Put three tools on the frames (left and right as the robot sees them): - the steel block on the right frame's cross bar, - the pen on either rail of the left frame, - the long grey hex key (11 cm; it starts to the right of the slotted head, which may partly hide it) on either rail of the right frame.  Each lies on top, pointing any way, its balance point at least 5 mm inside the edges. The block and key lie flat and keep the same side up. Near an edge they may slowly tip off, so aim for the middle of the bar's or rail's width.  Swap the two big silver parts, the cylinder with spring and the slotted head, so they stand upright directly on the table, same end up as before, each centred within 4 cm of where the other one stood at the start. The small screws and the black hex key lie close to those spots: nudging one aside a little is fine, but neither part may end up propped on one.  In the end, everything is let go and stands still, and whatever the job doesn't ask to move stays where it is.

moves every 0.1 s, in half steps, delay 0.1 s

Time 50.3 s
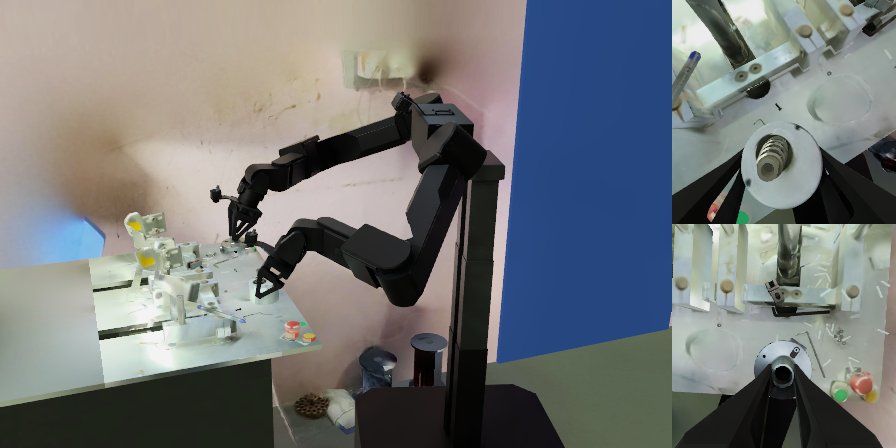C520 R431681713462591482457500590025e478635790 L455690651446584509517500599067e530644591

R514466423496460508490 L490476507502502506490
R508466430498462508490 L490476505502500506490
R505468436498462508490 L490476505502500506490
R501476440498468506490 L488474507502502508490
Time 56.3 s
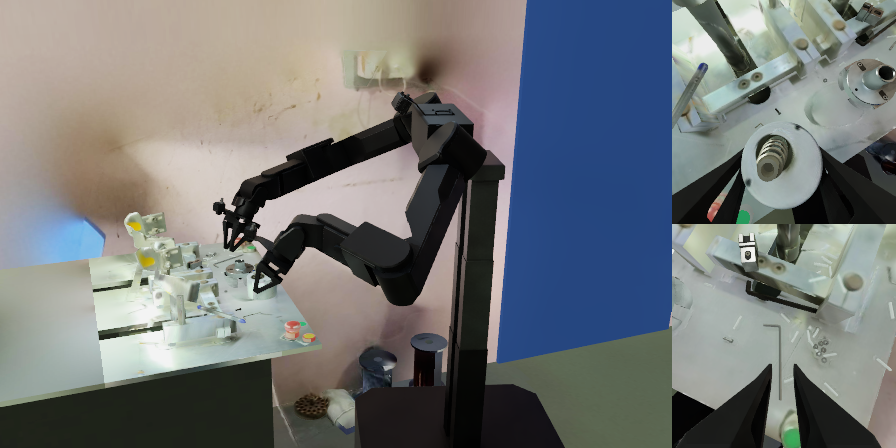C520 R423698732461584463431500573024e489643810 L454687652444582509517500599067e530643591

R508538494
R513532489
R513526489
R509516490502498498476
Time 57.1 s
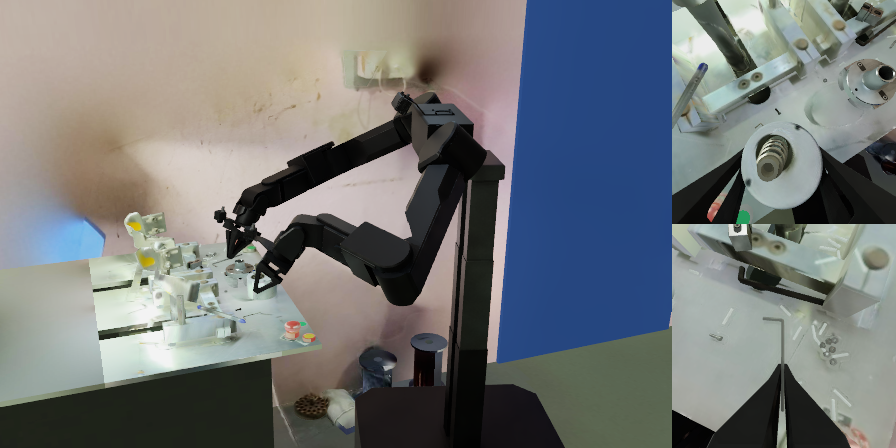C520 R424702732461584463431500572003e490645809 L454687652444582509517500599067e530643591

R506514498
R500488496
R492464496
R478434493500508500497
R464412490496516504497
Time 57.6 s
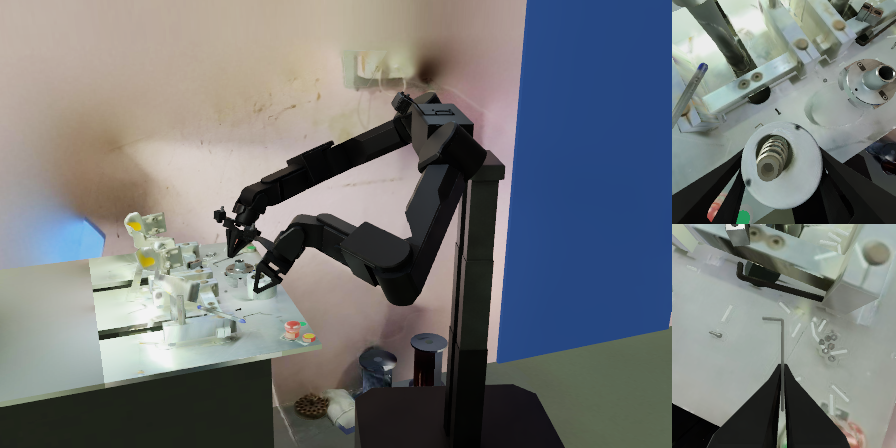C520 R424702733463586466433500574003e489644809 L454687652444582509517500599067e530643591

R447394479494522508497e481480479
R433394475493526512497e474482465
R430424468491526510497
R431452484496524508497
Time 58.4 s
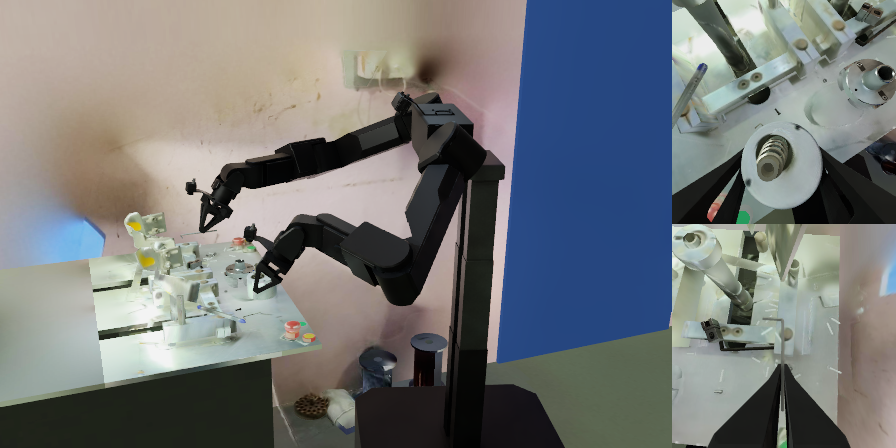C520 R404683733449583477459500591003e482639799 L454687652444582510517500599067e530643591

R466496490498508504497
R470490490498508504497
R474488491500506502497
R478486491
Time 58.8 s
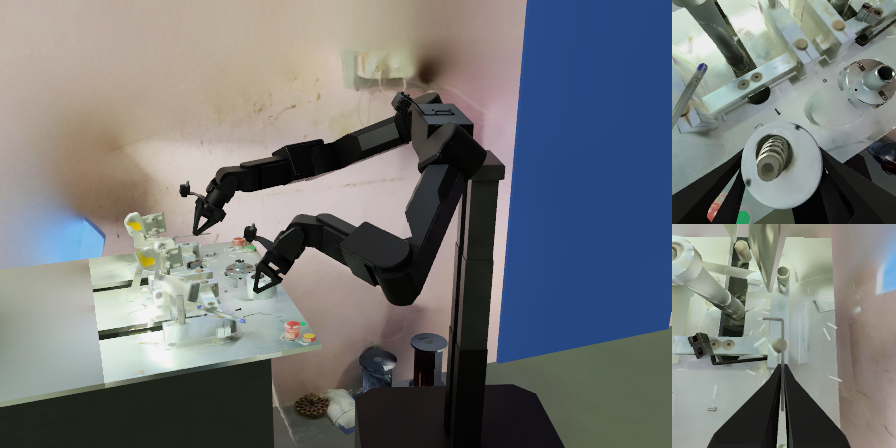C520 R400685733448583479464500593003e481640796 L454687652444582510517500599067e530643591

R483488489
R486494491
R488498491498502504497
R491498490
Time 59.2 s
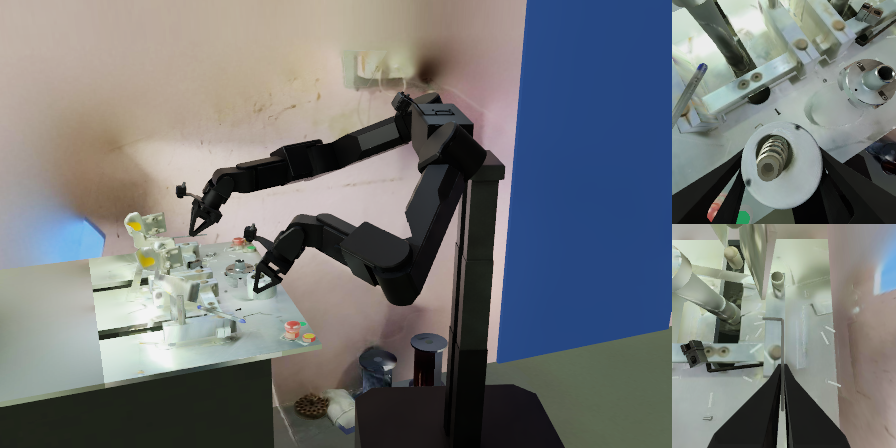C520 R397686733447582480466500594003e480639794 L454687652444582510517500599067e530643591

R495496488
R497492488
R497490488
R497490488
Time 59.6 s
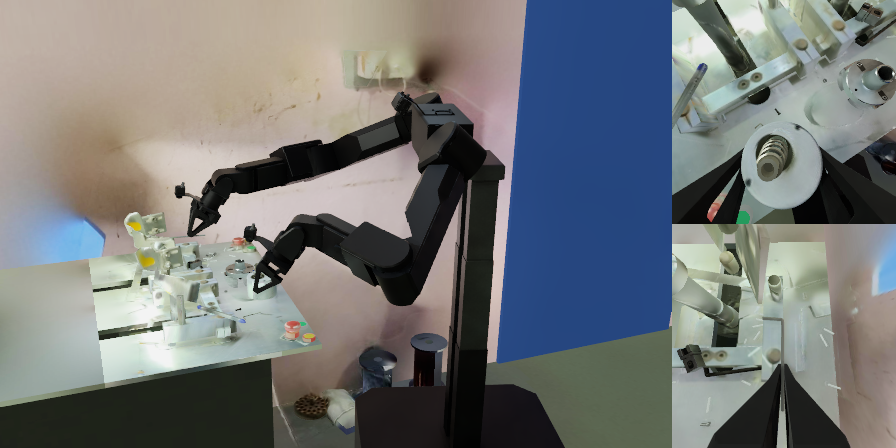C520 R397686733446582481466500594003e480640793 L454687652444582510517500599067e530643591

R497490488
R499490488
R499490488
R499494490
R498494492
R498494492
R498494492
R498492492
R500496494
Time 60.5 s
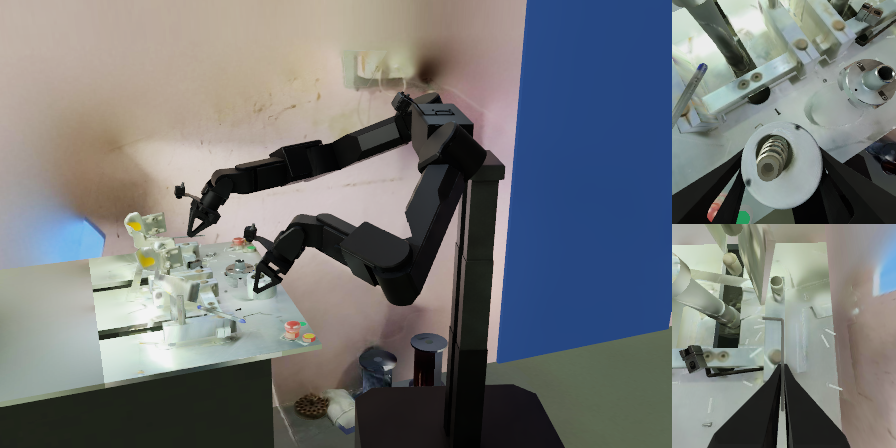C520 R397686732446582480466501594003e480640793 L454687652444582510517500599067e530643591

R500496498
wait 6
R504502498
R506508496
R510516495 L493490516
R512518493 L488478531500502500490
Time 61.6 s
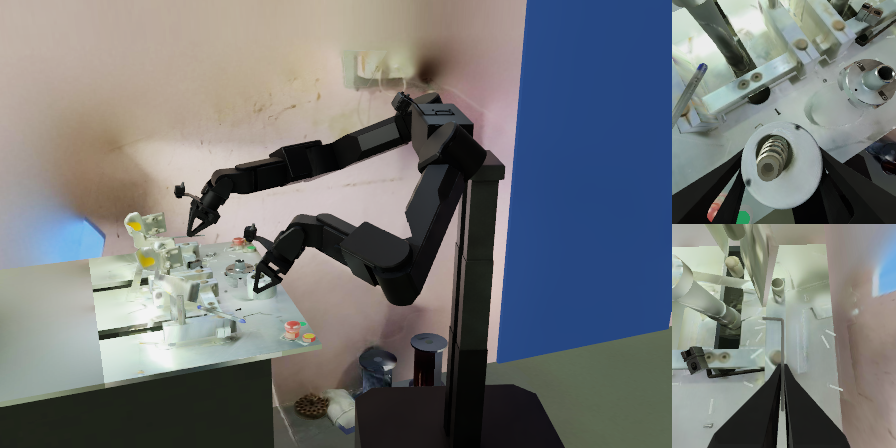C520 R396685732445581480467500594003e480640792 L454686652444583508515501599067e528643592

R514524493 L479466557502506502490
R514526495 L482466571502508500490
R510518499 L487474563502508498490
R508514496502498498521 L485470561500508500490
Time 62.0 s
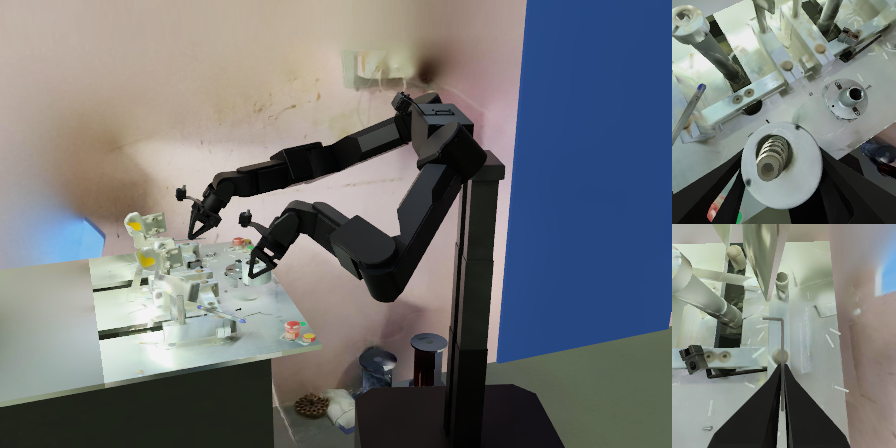C520 R397688731445581480466500594003e480641792 L450679660444582510517500598067e522643596

R506512496502498498521 L483470559
R506510498500498498516 L479468565500506500490
R506508498 L476476569500506500490
R506508498 L475484563498504498490
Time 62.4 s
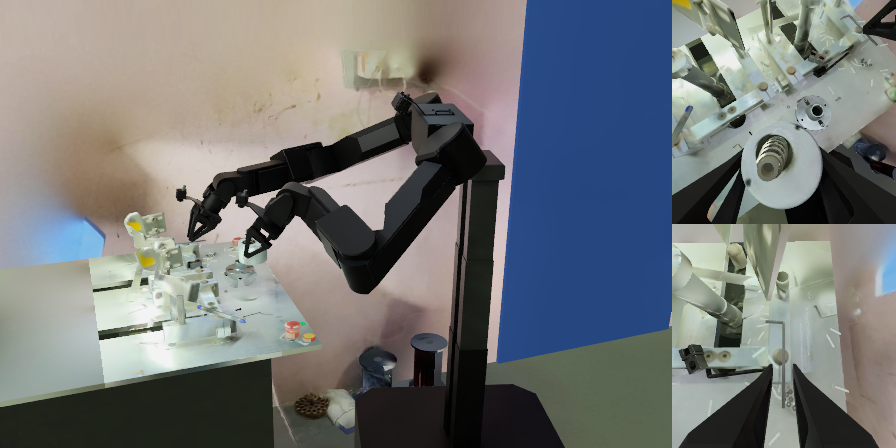C520 R397688731445581480466500594023e480641792 L447670674443581513522500598067e510642604

R506508498 L475490559
R506496498 L471498561
R506486498 L471506563498502498490e447478553
R504480498 L475514565498504496490e451476553
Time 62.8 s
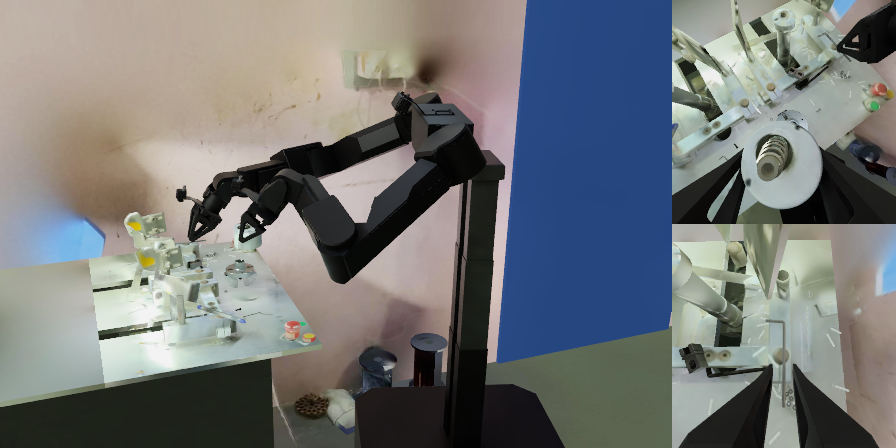C520 R398688730446582480466500594023e480641792 L442667684443581515523499597067e501640612

R506466502 L473518561496504498490
R507450510 L469528562
R503442516500502504500 L475536559496502496490
R510448531 L477542557496504496490
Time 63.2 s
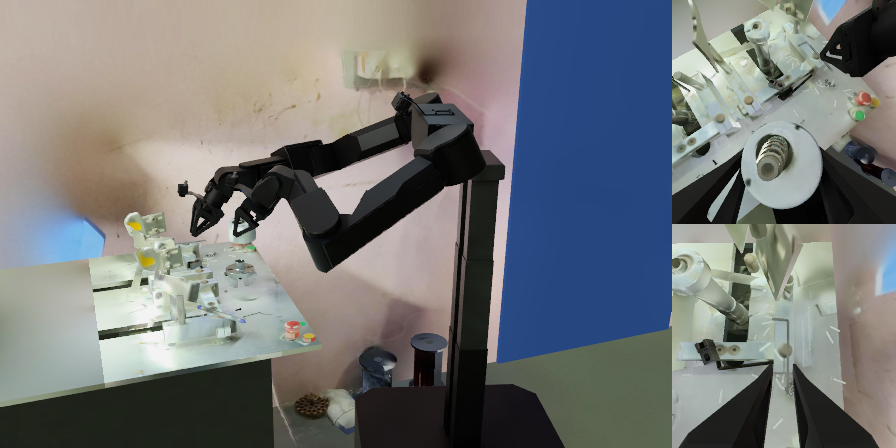C520 R400681731446582481466500594023e481639795 L437670699444581516527499596067e493639624

R522454537 L473548553
R524456543500502502500 L475554551
R525462549 L481564555496502494490
R531468550498502502500e529504556 L483568557496504496490
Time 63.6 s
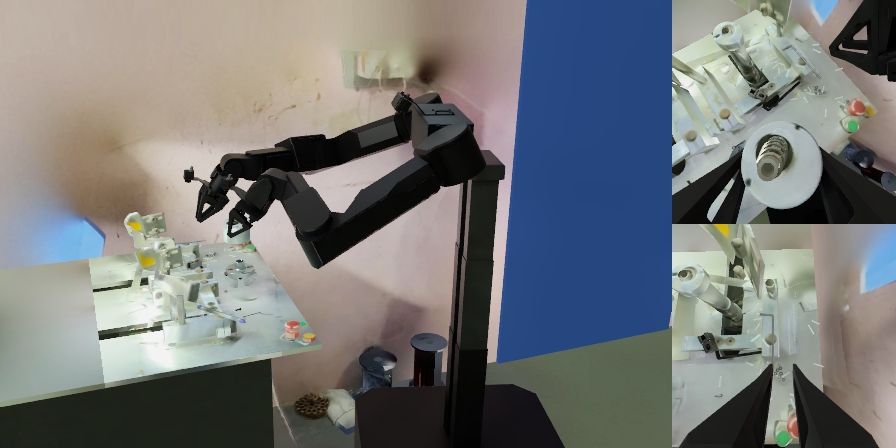C520 R404675739446582482468500595023e484637804 L432675710444581518529499596067e489642634

R535476552e533508556 L481566551
R537490558498502502500 L483568547496500494490
R547512561500502498500 L483568547496502494490
R541512554 L490564536496500494490
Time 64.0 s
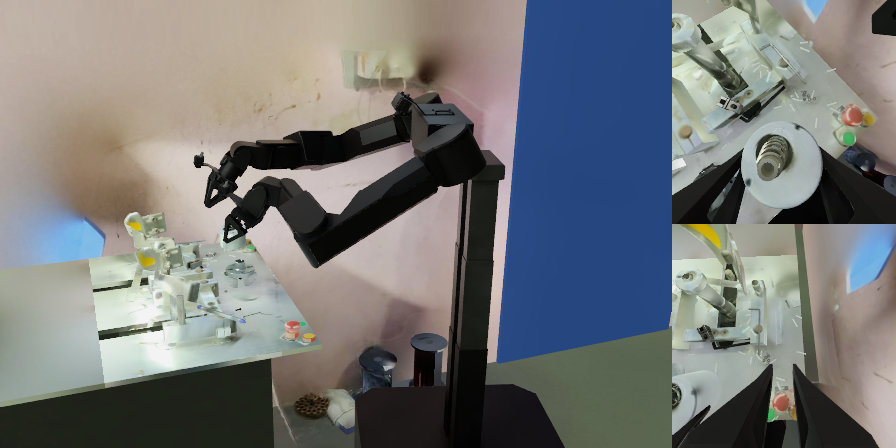C520 R408669749443581483470500595023e488637813 L428682719443580519530499595067e487646643

R534506544500502498500 L495566524498500494490
R530504536 L495570516
R523506521 L502566508496498494490
R516508509 L506556504498498494490
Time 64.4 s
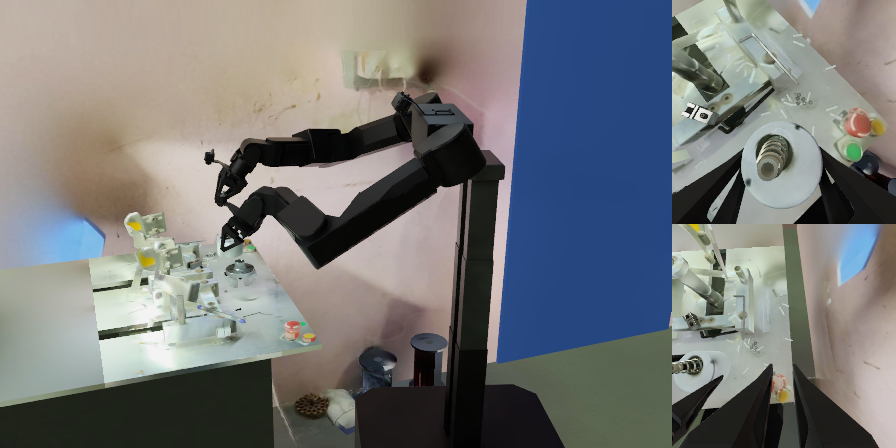C520 R414669759443581484473499596023e494637821 L425692724444581518531500595067e487650649

R510508499 L506544502
R508508496 L508540500
R508510498 L506528502498500496523
R506508498 L508522504498500496523
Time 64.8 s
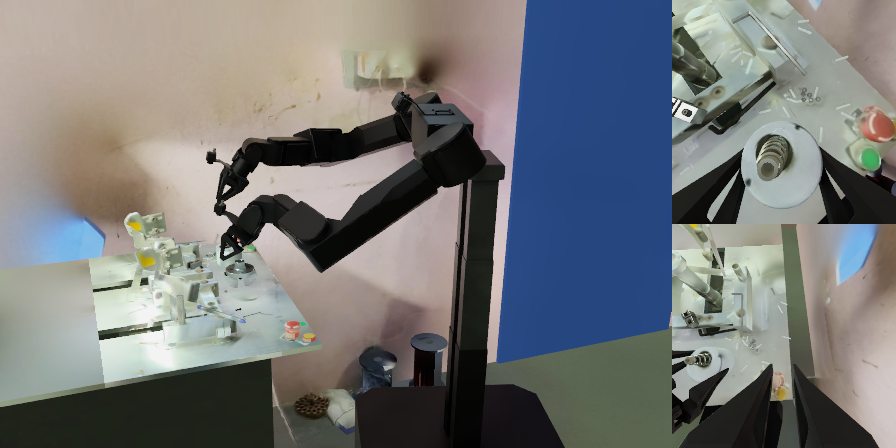C520 R414669759443581484472499596023e495637822 L424696723444581518530500595070e488652650

R508510498 L508518506498500496517
R506510498 L508516504
R506508498 L508502502
R508508498 L508488500
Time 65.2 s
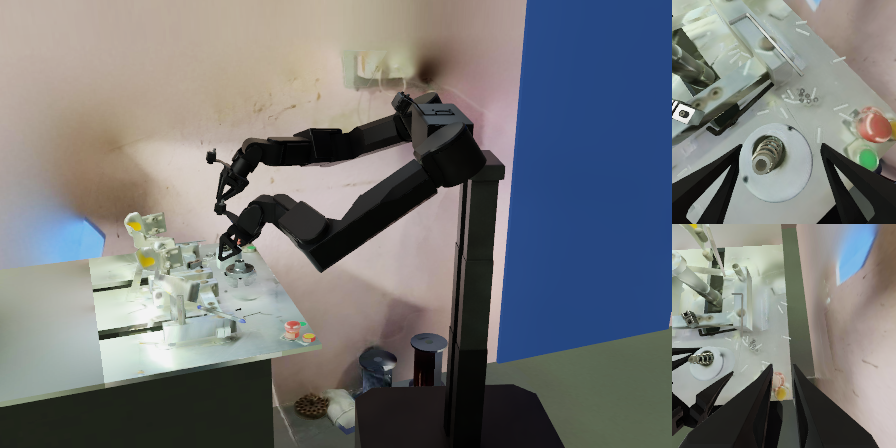C520 R414669759443581484472499596023e495637822 L424695723444581518530500595088e488651651

R506508500 L510462502
R506508498 L510446500
R506508498 L518440501500506498500
R506508498 L524446493498506498500
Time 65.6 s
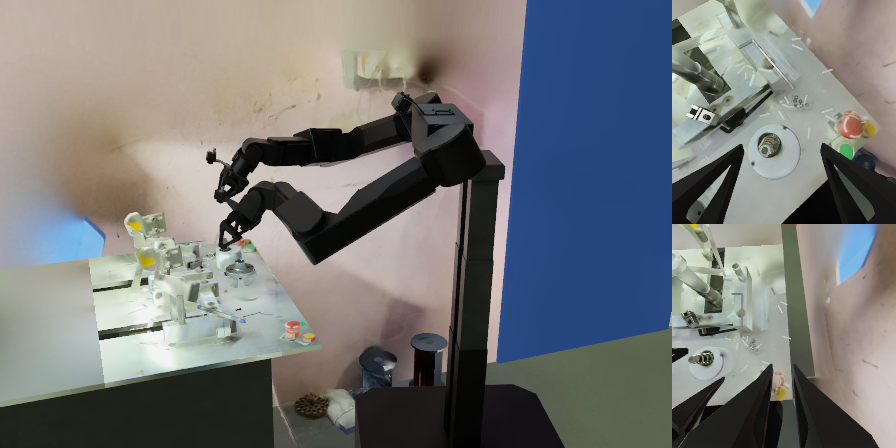C520 R414669759443581484472499596023e495637822 L426683726445581519532499595088e486646650

R506508500 L523466485
R506508498 L531486484498504498500e505500476
R506506500 L539500486498506496500e509508476
R504504500 L539506486500504494500
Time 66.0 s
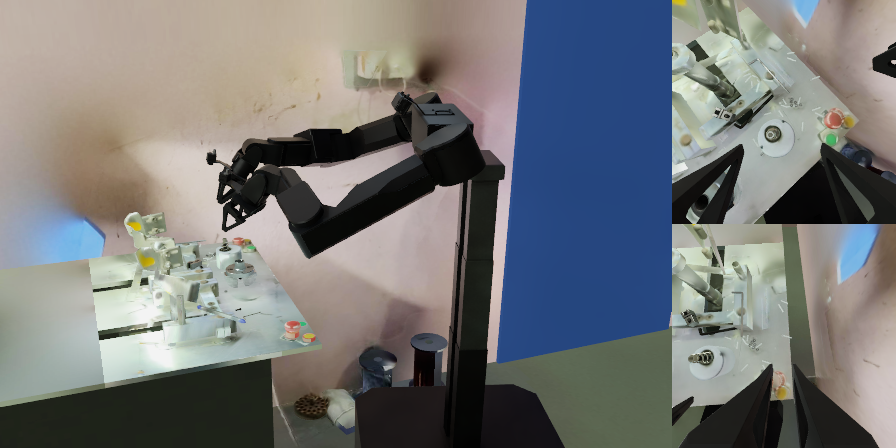C520 R414670759444581484472500596023e495637822 L430673724444580521535500594088e485642646

R504504500 L533512486498502494500
R504504500 L529514489496504496500
R504504500 L525520489496504496500
R504504500 L523528487496502494500
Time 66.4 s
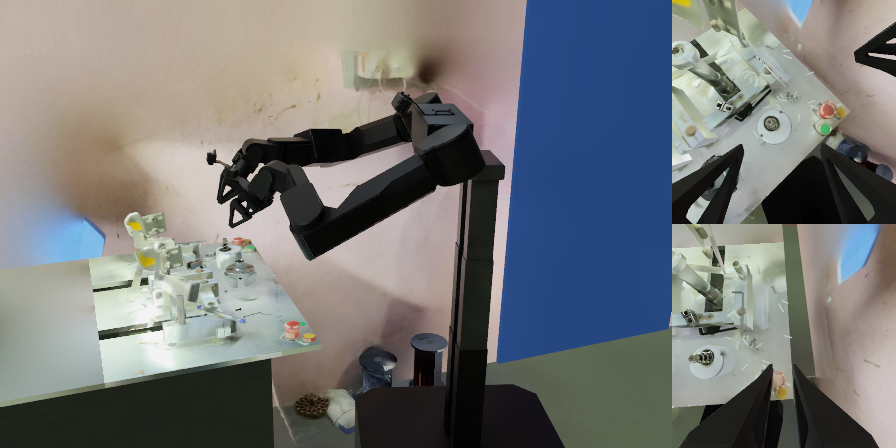C520 R414670759444581484472500596023e495637822 L434671723445580523536499593088e485641643

R504504500 L523532487496500494500
R504504500 L523532487496500496500
L527536489494502494500e503498488
L525540489494502492500e502496490
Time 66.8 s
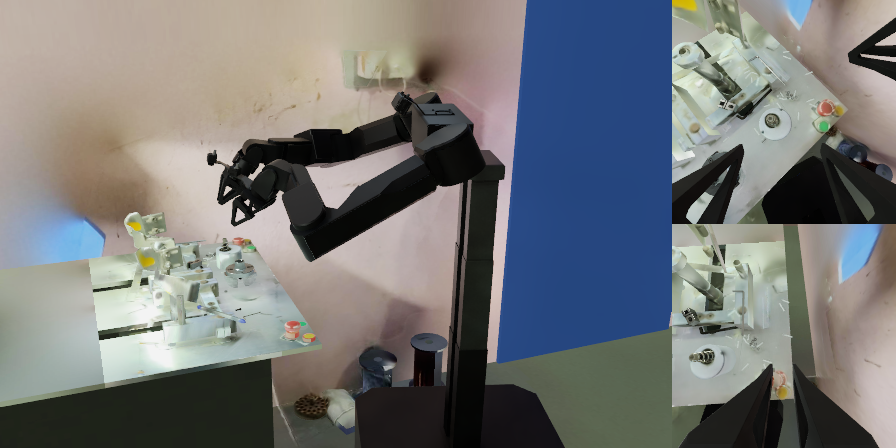C520 R415670759444581484472500596023e495637822 L436670722444580523536498593088e486641642

L516536491494502494500
L506520490
L506524492496500496500
L506524490496500496500
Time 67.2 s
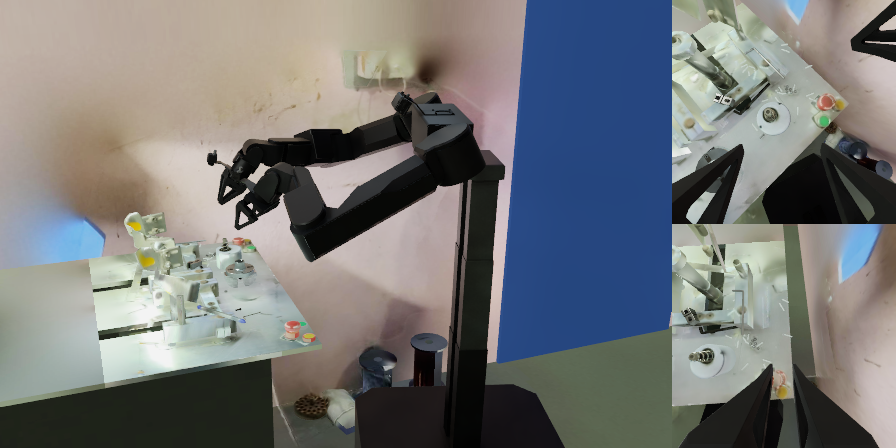C520 R415670759444581484472500596023e495637822 L438672722445580523538499593088e486641641

L506524490494500496500
L506526490494500494500
L506526492496500494500
L506526492496498496500
L506528490496498494500
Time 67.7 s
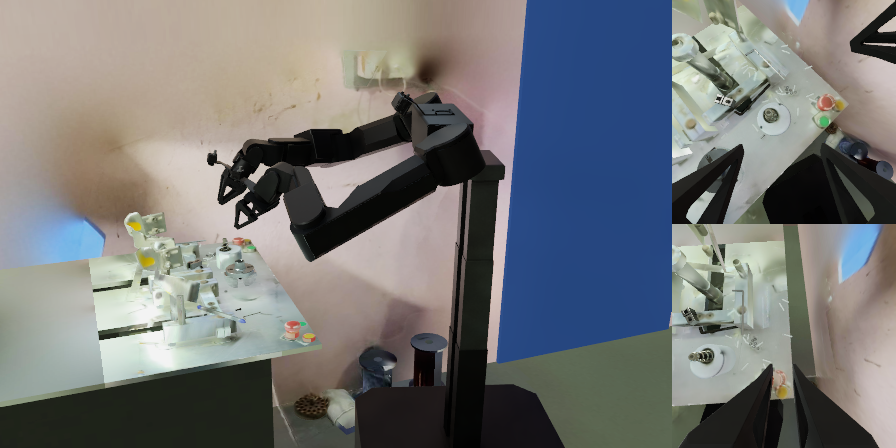C520 R415670759444581484472500596023e495637822 L437672721445580523538499593088e486640641

L508528492496500494500
L508528492496500494500
L508528492494500494500
L508528492496500494500
L506528492496500496500
L506528492496500494500
L508528490494498494500
L508528490496498494500
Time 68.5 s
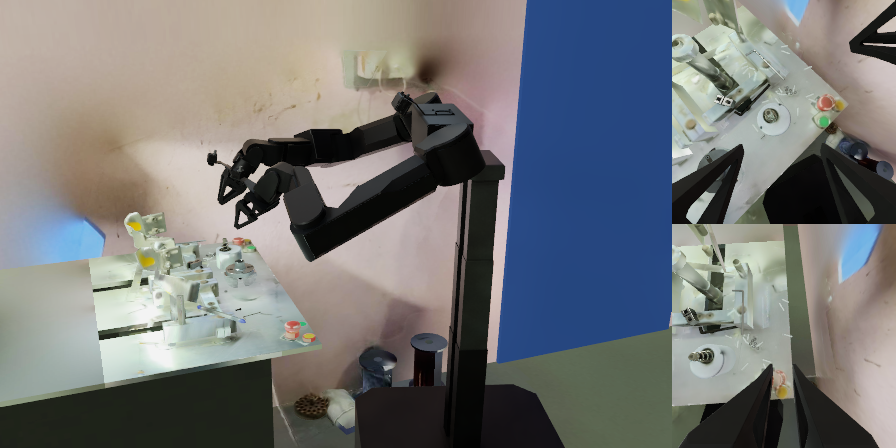C520 R415670759444581484472500596023e495637822 L437672721445580523537499593088e486640641

L508528492496500494500
L508528492496500494500
L506528492496500494500
L506528492496500494500
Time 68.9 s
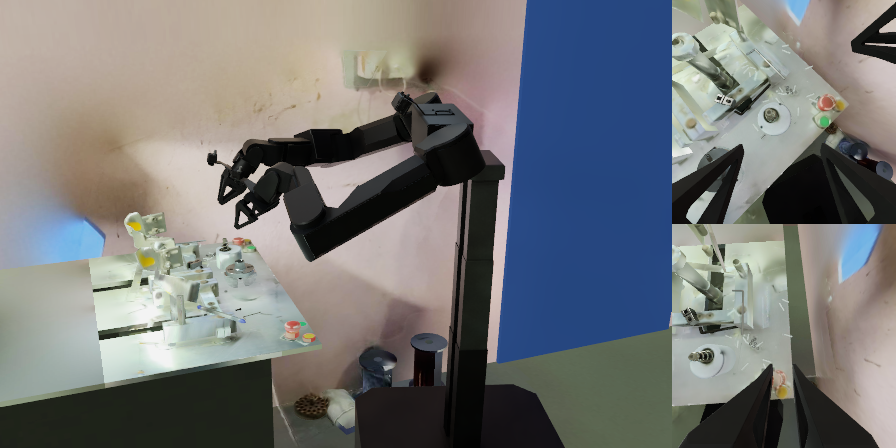C520 R415670759444581484472500596023e495637822 L437672721445580523537499593088e486640641

L506528492496498494500
L506528490496498494500
L506528492496500494500
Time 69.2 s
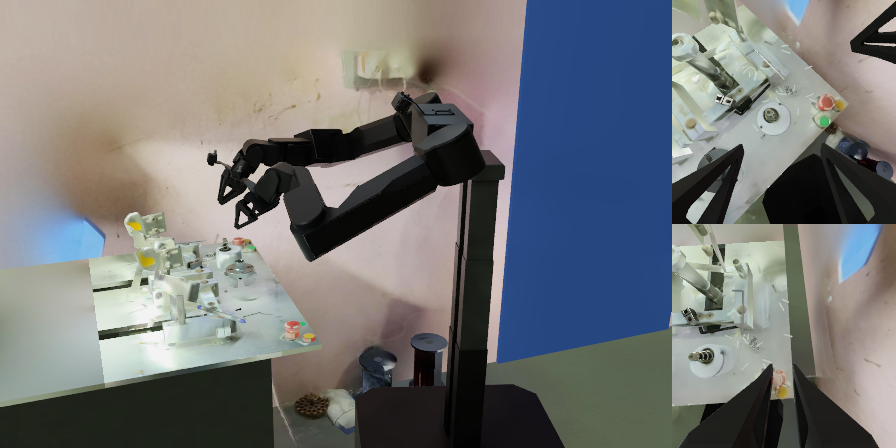C520 R415670759444581484472500596023e495637822 L437672721445580523538499593088e486640641

done
